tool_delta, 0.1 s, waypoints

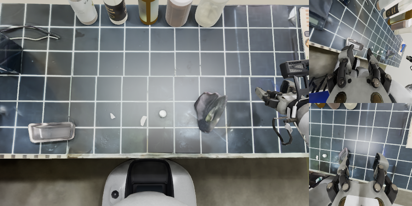R 358 665 131, -16 79 60, 99 10 13, 75. L -424 610 -38, 20 72 67, 77 -54 35, 35. Camera 857, 2 99 13, 100 -2 0

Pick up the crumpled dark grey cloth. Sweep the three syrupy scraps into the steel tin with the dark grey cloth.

R488482510498497499499 L483492525508487477499
